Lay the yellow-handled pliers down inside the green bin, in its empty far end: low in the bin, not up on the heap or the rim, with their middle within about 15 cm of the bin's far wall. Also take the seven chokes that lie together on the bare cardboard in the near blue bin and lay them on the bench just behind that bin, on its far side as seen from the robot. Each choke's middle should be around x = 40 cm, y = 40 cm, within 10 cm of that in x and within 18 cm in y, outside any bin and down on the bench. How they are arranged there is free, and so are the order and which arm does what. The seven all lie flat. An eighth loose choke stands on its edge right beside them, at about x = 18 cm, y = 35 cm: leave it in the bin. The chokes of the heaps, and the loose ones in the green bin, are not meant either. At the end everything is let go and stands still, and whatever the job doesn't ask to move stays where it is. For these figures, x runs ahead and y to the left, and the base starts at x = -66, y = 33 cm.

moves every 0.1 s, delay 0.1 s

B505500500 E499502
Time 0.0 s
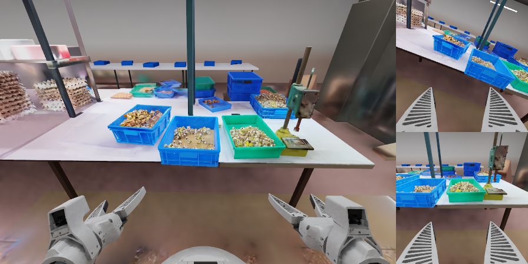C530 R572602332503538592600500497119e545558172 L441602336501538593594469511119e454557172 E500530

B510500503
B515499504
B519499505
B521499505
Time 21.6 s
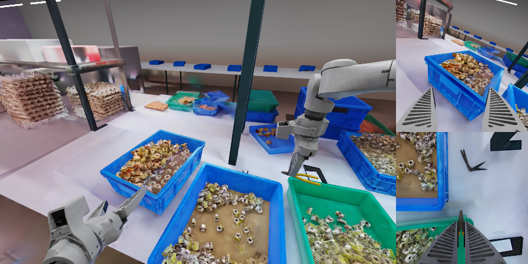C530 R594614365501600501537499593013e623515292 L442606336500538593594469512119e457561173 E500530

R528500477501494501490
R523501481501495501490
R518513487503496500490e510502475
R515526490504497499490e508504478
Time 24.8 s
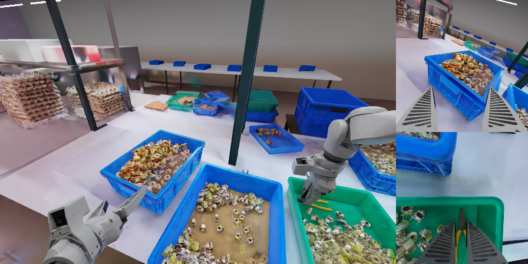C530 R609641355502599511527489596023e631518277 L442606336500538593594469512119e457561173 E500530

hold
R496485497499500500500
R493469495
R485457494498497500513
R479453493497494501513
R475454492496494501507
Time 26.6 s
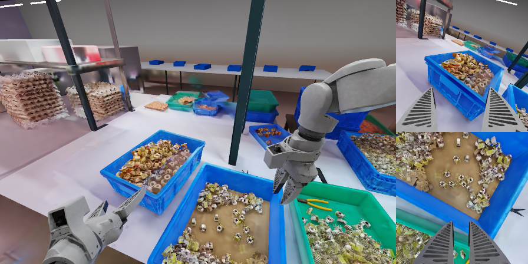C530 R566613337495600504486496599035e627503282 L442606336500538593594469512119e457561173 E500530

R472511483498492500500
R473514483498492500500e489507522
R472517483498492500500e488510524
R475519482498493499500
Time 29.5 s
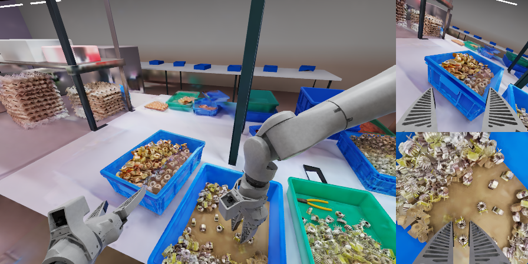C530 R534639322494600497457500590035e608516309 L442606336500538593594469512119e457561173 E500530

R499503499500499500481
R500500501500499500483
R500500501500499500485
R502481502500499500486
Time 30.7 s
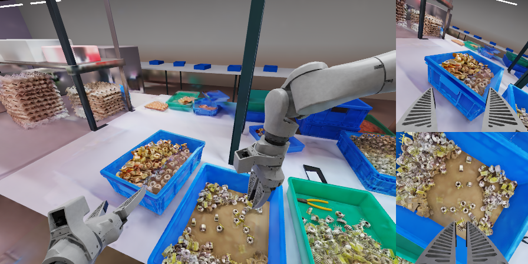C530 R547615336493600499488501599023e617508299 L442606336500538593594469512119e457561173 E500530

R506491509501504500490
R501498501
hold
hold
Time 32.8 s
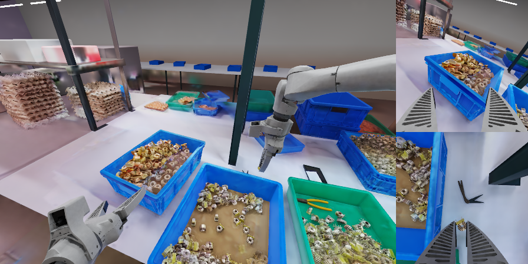C530 R570622381493600504531498595023e609518308 L442606336500538593594469512119e457561173 E500530

R498536497498506500490
R498525496499504500490
R498520497e498517501
R498518497
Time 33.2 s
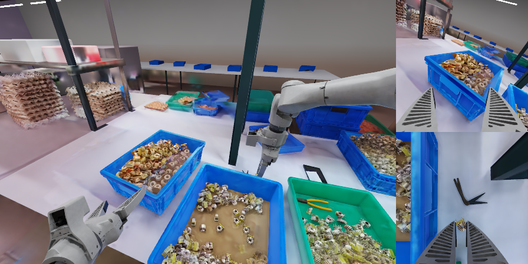C530 R569633382493600504537499593023e607525310 L442606336500538593594469512119e457561173 E500530

R502520496
R501516499
R499512501
R498509501
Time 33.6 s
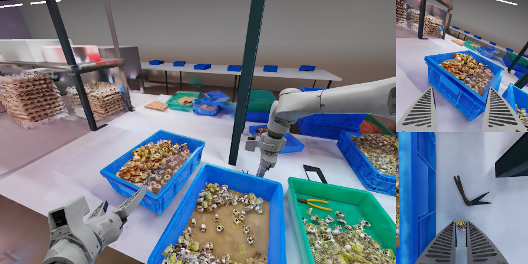C530 R569639381493600503538499592023e607529310 L442606336500538593594469512119e457561173 E500530

R498507501
R498507501
R498507501
R498506501500500500490
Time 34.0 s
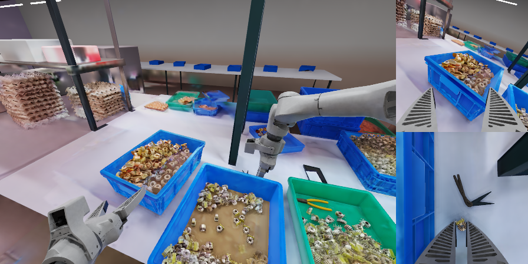C530 R569642381493600503538499592023e606530310 L442606336500538593594469512119e457561173 E500530

R498505501
R498504500500500500514
R498503500500500501510
R498501500500500501509
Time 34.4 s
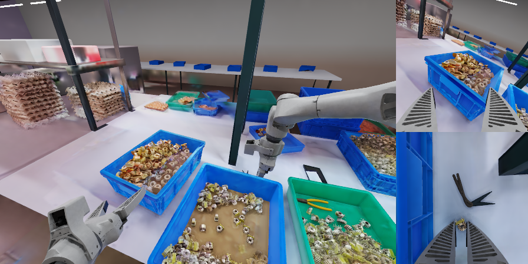C530 R569643381494600503538499592027e606531310 L442606336500538593594469512119e457561173 E500530

R498501500
R498501500
R498501500
R498500499
R498500499
hold
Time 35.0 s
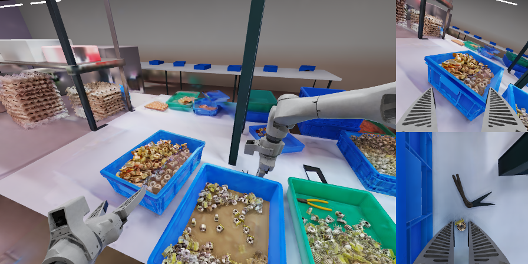C530 R568644381493600503538500592032e606531310 L442606336500538593594469512119e457561173 E500530

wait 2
R501484499
R501467499
R501451499500494499500
R500446497501487499500
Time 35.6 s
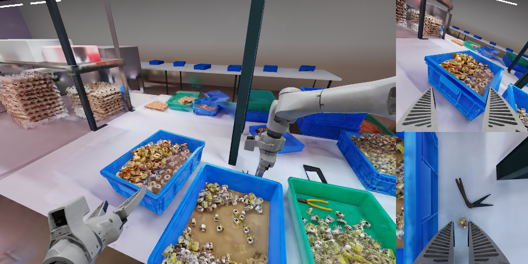C530 R567636380492600502537501593032e607527310 L442606336500538593594469512119e457561173 E500530

R495446498502483499500
R491449494502482500500
R485463487502483500500e507481492
R482476482501484499500
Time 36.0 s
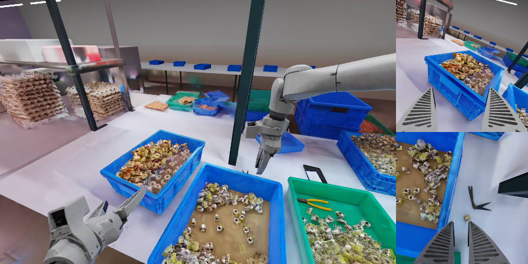C530 R564617376492600501515500599032e610516307 L442606336500538593594469512119e457561173 E500530

R484486483500488499500
R484493483501490500500
R481498478501489500500
R480500476501488499500
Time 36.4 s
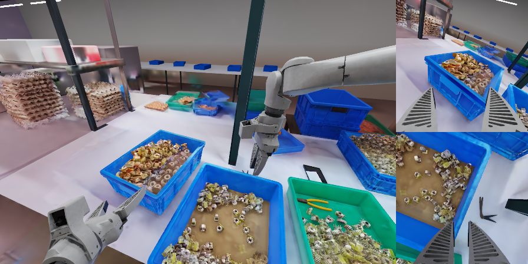C530 R555613368492600499497500600032e611513306 L442606336500538593594469512119e457561173 E500530

R480502477501488499500
R479504476501488499500
R479504477501488499500e497492501
R479506477501488499500e495493503
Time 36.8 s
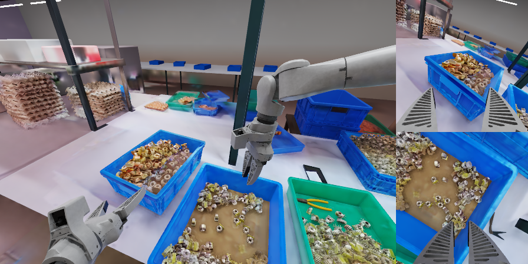C530 R546614357492600498481500598032e611511305 L442606336500538593594469512119e457561173 E500530

R478508476501488500500
R479510475500488500500
R479512475500488499500
R478514475500487499500
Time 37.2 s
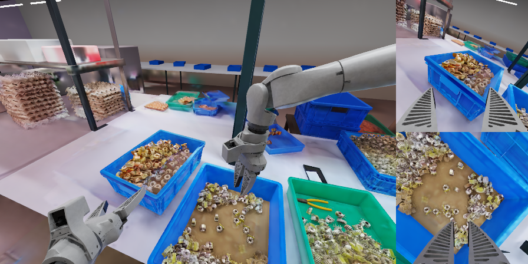C530 R537617347492600497465500594032e609510307 L442606336500538593594469512119e457561173 E500530

R480513478501488500500
R479514479501488500500
R479515479501488500500
R481514480500489500500
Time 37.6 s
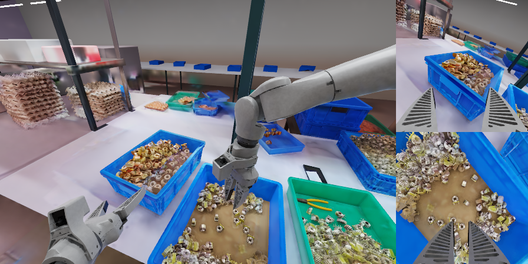C530 R528623338493600497450499587032e606511310 L442606336500538593594469512119e457561173 E500530

R488509488500493500500
R491509492501494500500
R491510493501494500500
R492511491500494499500
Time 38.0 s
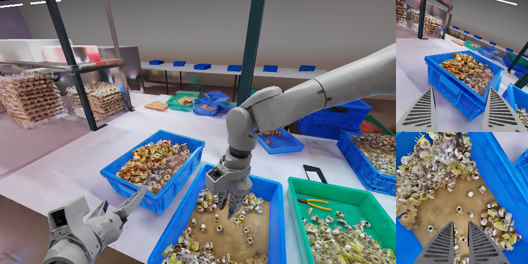C530 R523627333493600496442499582032e602513313 L442606336500538593594469512119e457561173 E500530

R493509493500495499500
R495508496501496500500e497509503
R496506498501497500500e499508501
R498505496
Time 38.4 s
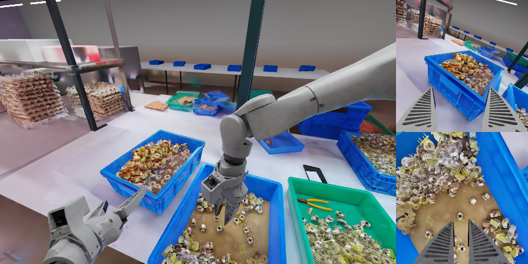C530 R520630330494600495437500578032e600515315 L442606336500538593594469512119e457561173 E500530

R499504499501498500500
R499504499
R498504498501498500500
R499505498500498499500
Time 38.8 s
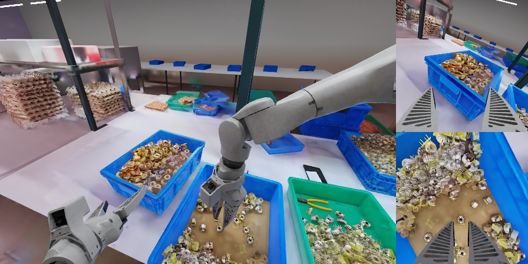C530 R519631328493600495435499576032e599517315 L442606336500538593594469512119e457561173 E500530

R500504501
R501502501
R502501501
R502501501
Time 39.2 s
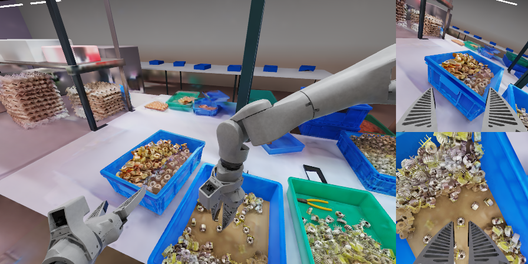C530 R518632328494600495434500575032e598517316 L442606336500538593594469512119e457561173 E500530

R502501501
R502501501
R502501500
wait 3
R500513500
R499526499
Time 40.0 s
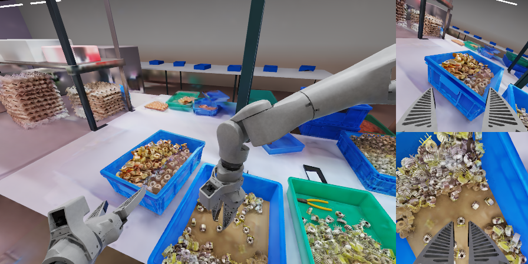C530 R519633328494600495434500575032e598518316 L442606336500538593594469512119e457561173 E500530

R498525499
R498517499
R498508500501500500484
R499503500501500500484
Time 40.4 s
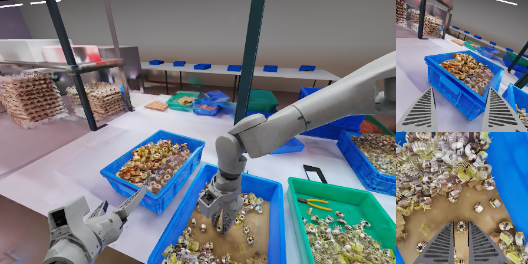C530 R518641328494600495434500575028e597522317 L442606336500538593594469512119e457561173 E500530

R500500501500500500484
R500500502500500500489
R502480503500500500490
R504461504500500500490
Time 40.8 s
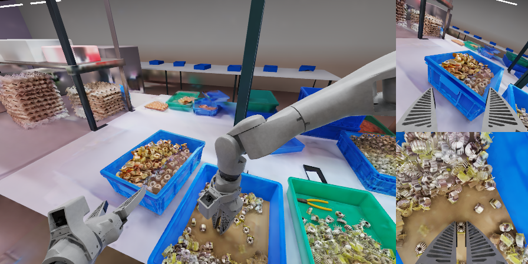C530 R519640327495600495434500575019e597521316 L442606336500538593594469512119e457561173 E500530

R513453512501508501490e521481487
R523457518501515501490e528486482
R533463521500520500490
R535464523501521501490
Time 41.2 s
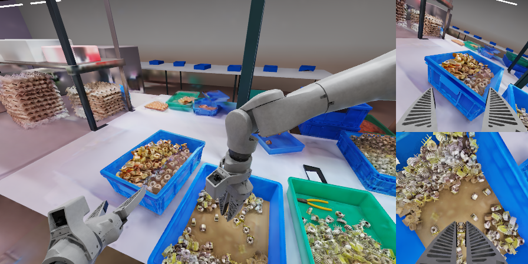C530 R526625331494600496443500582019e604515312 L442606336500538593594469512119e457561173 E500530

R536464524501522501490
R536464524501522500490
R521477517501513500490
R506489508501505501490
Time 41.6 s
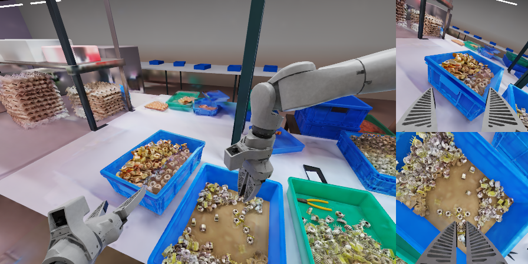C530 R539613339494600498468500595019e613511304 L442606336500538593594469512119e457561173 E500530

R500496501
R499497500
R499497500
R499497501
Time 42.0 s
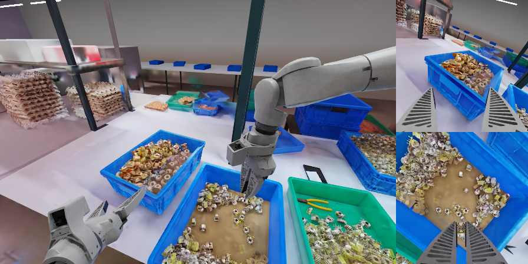C530 R540611340493600498470499595019e614511303 L442606336500538593594469512119e457561173 E500530

R499498501
hold
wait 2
R511500511500504500490
R521501522500508500490
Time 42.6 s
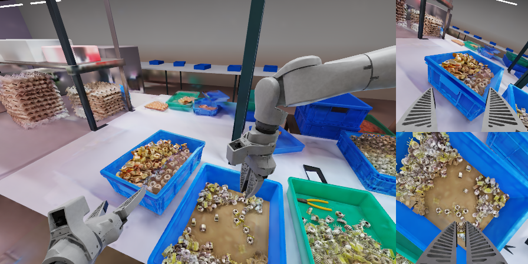C530 R541611341493600499471499596019e615511302 L442606336500538593594469512119e457561173 E500530

R527502527500509500490
R518501518500506500490
R518501518500506500490
R523502522500508499490
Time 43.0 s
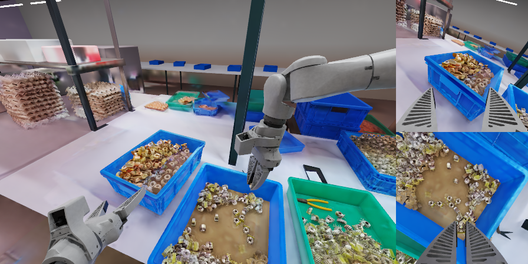C530 R549611349492600499482499598019e617512300 L442606336500538593594469512119e457561173 E500530

R527503526500509499490
R520503518500506500490
R520504518500507500490
R524504521499508499490e499497500
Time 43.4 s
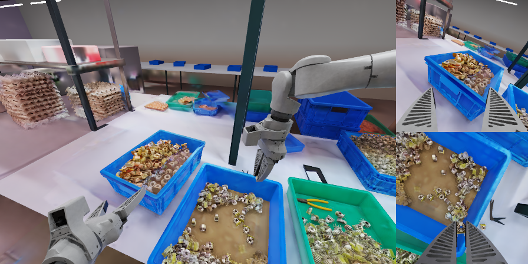C530 R557610358492600501493499600019e618512299 L442606336500538593594469512119e457561173 E500530

R528505524499509499490e498496502
R517500519500506500490
R518502519500507500490
R522505522500508500490
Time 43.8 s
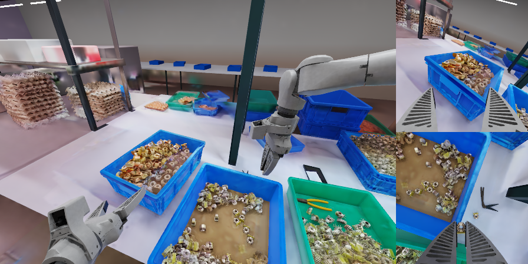C530 R566611367493600501505499600019e617512300 L442606336500538593594469512119e457561173 E500530

R525508523499510500490
R517507515499507500490
R508519509499507500490
R504531507499510500490
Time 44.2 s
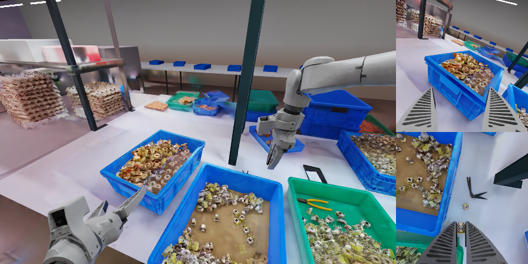C530 R575613376493600503518498598019e616514302 L442606336500538593594469512119e457561173 E500530

R507535505499510500490
R503537501499509500490
R499538498499509500490e493518507
R499537496498508499490
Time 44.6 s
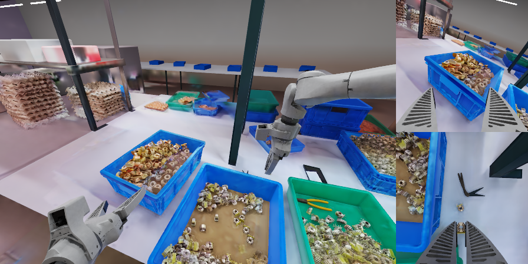C530 R576625379492600504531498595019e614520304 L442606336500538593594469512119e457561173 E500530

R500526497498505499490
R499522497
R498520497
R497519497500501500490
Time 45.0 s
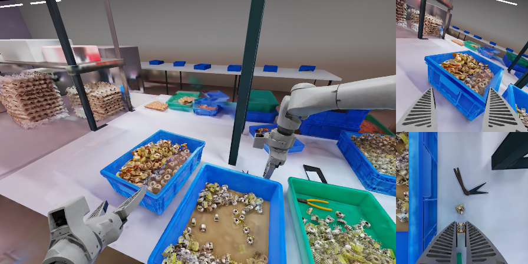C530 R576635379493600503538499593019e612525306 L442606336500538593594469512119e457561173 E500530

R497516498
R499514497
R499511498
R497509499
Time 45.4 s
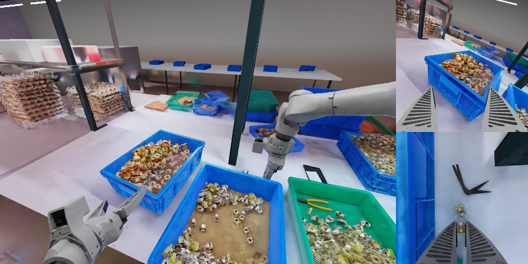C530 R576640378494600504539499592019e611528306 L442606336500538593594469512119e457561173 E500530

R497508499
R497508499
R497508499
R497508499
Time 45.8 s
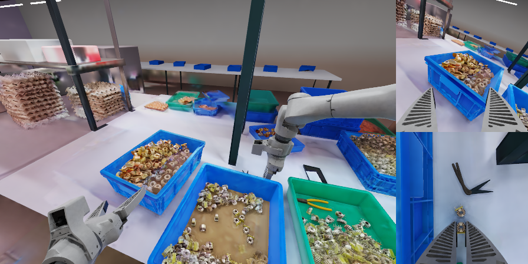C530 R576642378494600504539499592019e611529306 L442606336500538593594469512119e457561173 E500530

R497506499499500500518
R497504499499500500518
R497503498500499500514e500506499
R498502497e501505498
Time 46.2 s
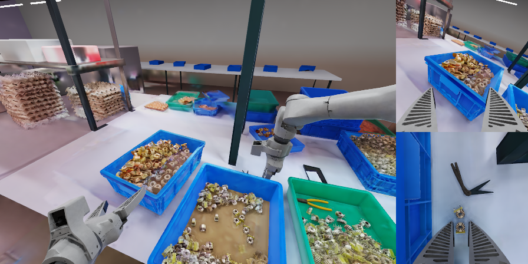C530 R575643379493600504539499592034e610530307 L442606336500538593594469512119e457561173 E500530

R502505495
R502502498
hold
hold
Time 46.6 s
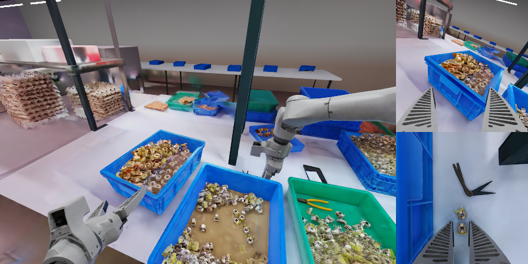C530 R575644378493600504539499592035e611531307 L442606336500538593594469512119e457561173 E500530

hold
hold
hold
hold
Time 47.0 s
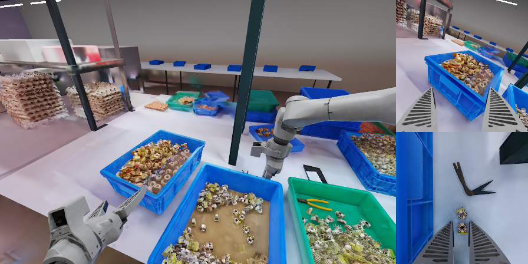C530 R575644378494600503538499592035e611531306 L442606336500538593594469512119e457561173 E500530

hold
R501482500
R502464499
R502448503501509500500
R502442504501516500500
R496445499501519500510
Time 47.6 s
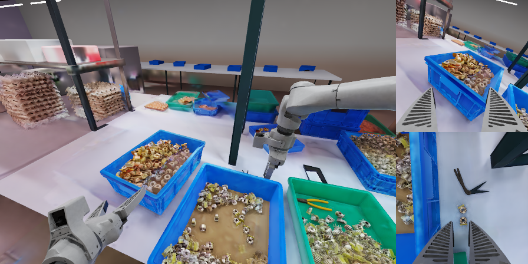C530 R575630377494600503545500589035e612525306 L442606336500538593594469512119e457561173 E500530

R493452493501519500510
R491470483500517500506
R490484478499514499500
R488492475500512499500
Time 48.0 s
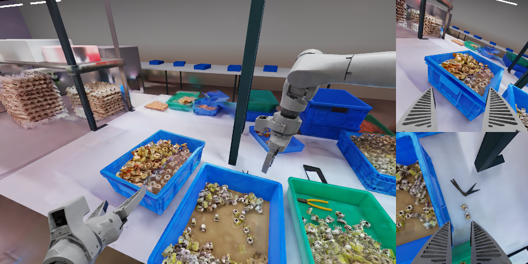C530 R571615372494600505566501575044e612519306 L442606336500538593594469512119e457561173 E500530

R485490480502511499500
R483495474501512499500e506482491
R483499469501513499500
R484497479502511500500
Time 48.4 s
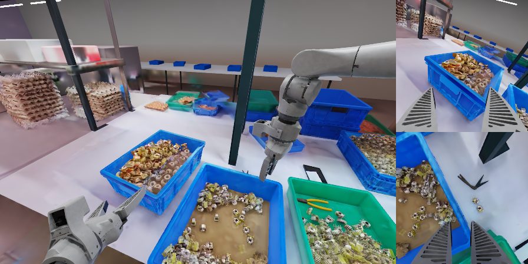C530 R565614361496600504576501564044e613513304 L442606336500538593594469512119e457561173 E500530

R484499480502512500493e507478488
R482503478502513500493e506480489
R479501479503513500495
R480505476502512500500
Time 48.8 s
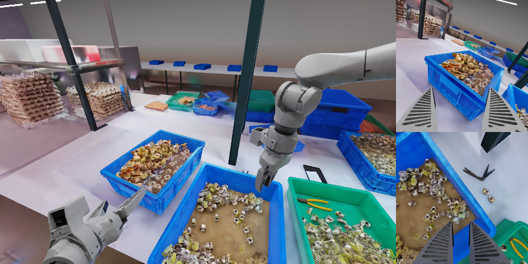C530 R558616350497600505586500550036e616507300 L442606336500538593594469512119e457561173 E500530

R482510475501513500500
R484511476501512500500
R484513476501512500500
R484514475500513501500e497487500
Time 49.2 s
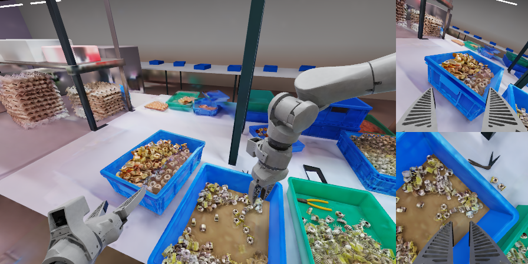C530 R551621340498600507593499535036e618506298 L442606336500538593594469512119e457561173 E500530

R486515476499512501500e493484503
R491504492501506500500
R494506493501505499500
R495510490500507499500
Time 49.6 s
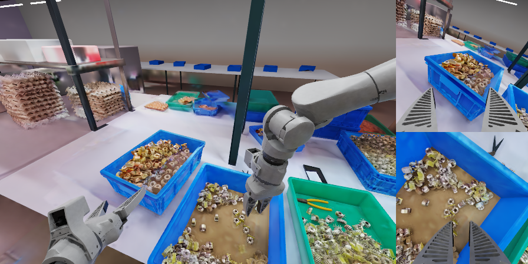C530 R546625333498600507597500524036e616502298 L442606336500538593594469512119e457561173 E500530

R496512488499506500500e491490506
R497511490499505500500e490487506
R497505497501504499500
R498505496501504499500
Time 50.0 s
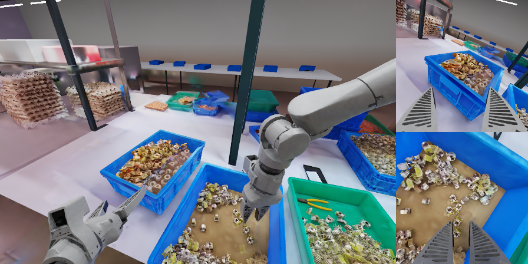C530 R543629329499600507599500517036e614500300 L442606336500538593594469512119e457561173 E500530

R500505495500503499500
R500505495499503499500e494494504
R500505495499503500500e493493504
R500504497
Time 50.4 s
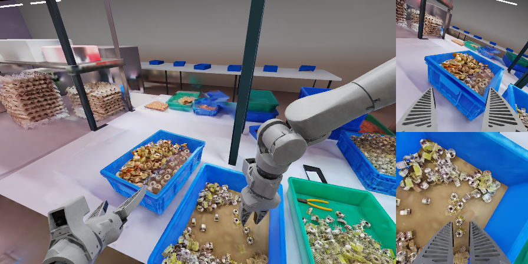C530 R542631327499600507599500514036e612500302 L442606336500538593594469512119e457561173 E500530

R500503498500503499500
R501502499
R501501499
hold
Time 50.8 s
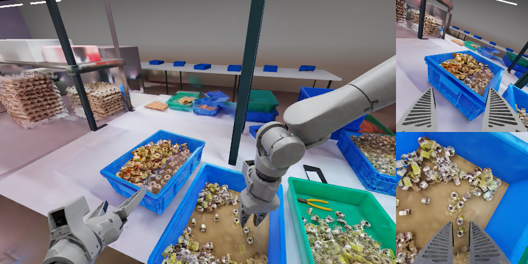C530 R542632327500600507599500512036e611499303 L442606336500538593594469512119e457561173 E500530

hold
hold
R501513500
R499525500
R499525501
